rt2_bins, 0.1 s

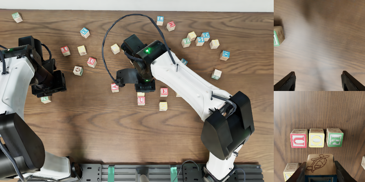R 320 2 112, 5 6 -100, 100 5 5, 30. L 295 318 107, -2 -5 -100, 27 -96 4, 53. Camera 62 34 787, 32 -2 -95, 0 -100 2

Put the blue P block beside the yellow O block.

0 128 135 124 129 128 128 221 128 140 127 129 129 129 121
